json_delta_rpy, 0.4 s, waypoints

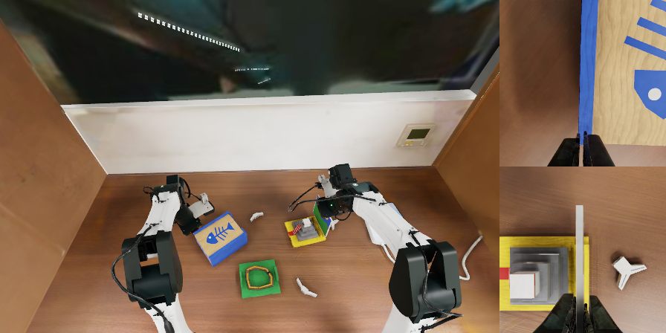R 435 -179 147, 40 9 -91, 23 -97 0, 4. L 393 292 101, 12 -16 -98, -80 -60 0, 0. Camera -49 68 882, 69 2 -72, 0 -100 -3

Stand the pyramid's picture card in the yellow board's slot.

{"right": {"position": {"x": 0.0, "y": 0.6, "z": -5.0}, "rotation": {"roll": -0.3, "pitch": -0.1, "yaw": 0.1}, "grip": 0.00}, "left": {"position": {"x": 0.9, "y": 0.2, "z": -0.1}, "rotation": {"roll": -0.5, "pitch": 0.2, "yaw": -0.2}}}
